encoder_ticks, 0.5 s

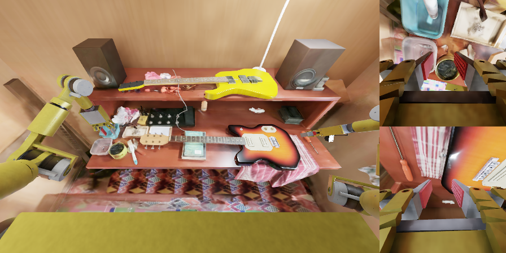R joints -69 60 -71 91 37 -94 -24, 537 -703 140, 49 9 -86, -18 98 0, 40. L joints -133 -71 117 -80 -32 110 -37, 555 492 135, 6 2 -100, 25 -97 0, 41. Torso joints 358. Base. Head 0 49. Camera 62 0 752, 66 0 -75, 0 -100 0
1265,2728,1239,3089,2463,981,1772,40,532,1235,3374,1133,1690,3300,1631,41,358,0,0,2048,2048,2602

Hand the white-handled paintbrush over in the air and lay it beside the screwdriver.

1255,2842,1134,3256,2433,893,1793,45,625,1109,3388,971,1765,3430,1319,36,358,0,0,2048,2048,2601
